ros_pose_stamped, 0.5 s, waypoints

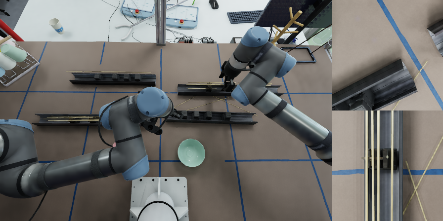R 583 -336 126, 0 1 -100, -100 1 0, 80. L 415 -43 175, 29 -17 -94, 51 86 1, 88. Camera 164 -16 808, 37 -2 -93, -1 -100 2
right_pose: {position: {x: 0.5833, y: -0.3359, z: 0.1263}, orientation: {x: -0.702, y: 0.712, z: 0.004, w: 0.006}}
right_gripper: {position: 0.0799}
left_pose: {position: {x: 0.4147, y: -0.0433, z: 0.1746}, orientation: {x: 0.263, y: 0.950, z: -0.041, w: 0.166}}
left_gripper: {position: 0.0877}

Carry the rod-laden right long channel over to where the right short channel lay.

right_pose: {position: {x: 0.6005, y: -0.3979, z: 0.1239}, orientation: {x: -0.702, y: 0.712, z: 0.001, w: 0.002}}
left_pose: {position: {x: 0.4140, y: -0.0527, z: 0.1752}, orientation: {x: 0.258, y: 0.951, z: -0.041, w: 0.168}}
left_gripper: {position: 0.0874}
